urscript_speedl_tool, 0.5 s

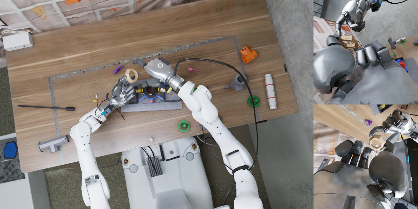R -71 1091 310, -55 83 7, 23 24 -94, 81, tips -63 -114 240, -61 -211 239, -11 -127 172, 11 -127 167, 23 -134 139. L -111 1129 304, 57 -79 22, 73 61 32, 58, tips -79 132 220, -81 207 221, -32 148 127, -13 151 125, 2 166 111. Camera 1384, 0 99 16, 100 0 0

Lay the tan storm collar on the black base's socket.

speedl(in_tool([-0.001, -0.002, 0.034, 0.00, 0.00, 0.00]), a=5) # right
rq_move(36) # right
set_thumb([0.000, 0.000, 0.000]) # right
set_index([0.000, 0.000, 0.000]) # right
set_middle([0.000, 0.000, 0.000]) # right
set_ring([0.000, 0.000, 0.000]) # right
set_little([0.000, 0.000, 0.000]) # right
speedl(in_tool([-0.002, -0.003, 0.000, 0.00, 0.00, 0.00]), a=5) # left
rq_move(215) # left
set_thumb([0.000, 0.000, 0.000]) # left
set_index([0.000, 0.000, 0.000]) # left
set_middle([0.000, 0.000, 0.000]) # left
set_ring([0.000, 0.000, 0.000]) # left
set_little([0.000, 0.000, 0.000]) # left
